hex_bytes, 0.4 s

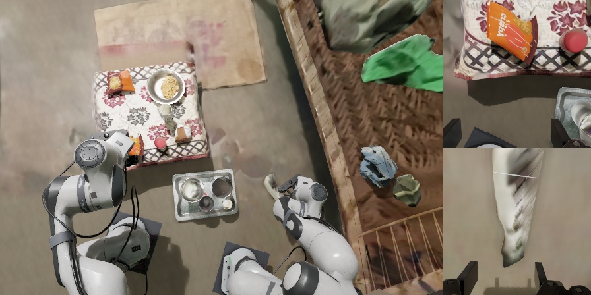R 532 1245 -94, 9 98 -16, 85 1 53, 62. L -220 985 64, 0 100 0, 98 0 21, 88. Camera 1386, 15 98 14, 99 -15 0

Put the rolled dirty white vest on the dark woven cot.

80580387E800800800230800800800800800800002
